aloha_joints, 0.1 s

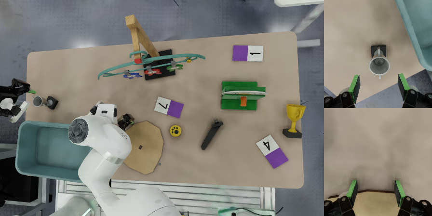R joints 49 30 2 -95 -2 124 9, 429 114 6, 0 0 -100, 70 -71 0, 71. L joints -41 -1 49 -119 0 119 129, 540 481 137, 0 0 -100, -87 49 0, 70. Camera 467 -210 860, 5 19 -98, 1 -98 -19
[-0.724, -0.020, 0.854, -2.084, 0.008, 2.082, 2.251, 0.81, 0.852, 0.531, 0.035, -1.657, -0.036, 2.166, 0.151, 0.81]

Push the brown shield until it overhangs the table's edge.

[-0.722, -0.020, 0.852, -2.084, 0.009, 2.082, 2.250, 0.81, 0.852, 0.511, 0.038, -1.687, -0.039, 2.176, 0.141, 0.81]
